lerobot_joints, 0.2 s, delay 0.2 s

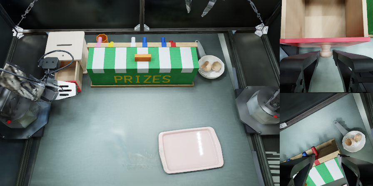R joints -48 9 -15 0 94 69, 299 -193 242, 1 1 -100, -45 -89 -1, 45. L joints -8 -23 65 34 58 -121, 76 313 57, 48 1 -88, 2 -100 0, 23. Camera -289 26 770, 44 -1 -90, -2 -100 1
{"right_j1.pos": -48.2, "right_j2.pos": 9.2, "right_j3.pos": -14.8, "right_j4.pos": -0.1, "right_j5.pos": 94.1, "right_j6.pos": 69.4, "right_grip.pos": 71, "left_j1.pos": -8.3, "left_j2.pos": -23.0, "left_j3.pos": 64.6, "left_j4.pos": 33.6, "left_j5.pos": 57.7, "left_j6.pos": -120.7, "left_grip.pos": 36}

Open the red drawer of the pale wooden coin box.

{"right_j1.pos": -48.2, "right_j2.pos": 9.2, "right_j3.pos": -14.8, "right_j4.pos": -0.1, "right_j5.pos": 94.1, "right_j6.pos": 69.4, "right_grip.pos": 71, "left_j1.pos": -8.6, "left_j2.pos": -22.5, "left_j3.pos": 64.3, "left_j4.pos": 33.3, "left_j5.pos": 58.4, "left_j6.pos": -121.4, "left_grip.pos": 63}
